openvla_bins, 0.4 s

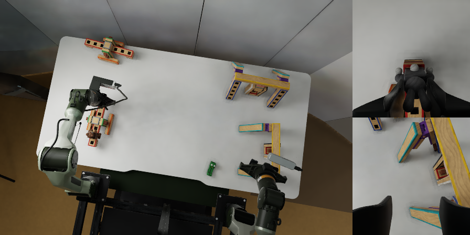R 308 166 1042, 13 -33 94, 95 31 -2, 49. L -322 -79 1217, 3 -2 100, 98 22 -2, 27. Camera 1295, 0 -11 -99

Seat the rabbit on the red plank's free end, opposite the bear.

114 127 142 122 116 128 96 128 128 128 128 128 128 106
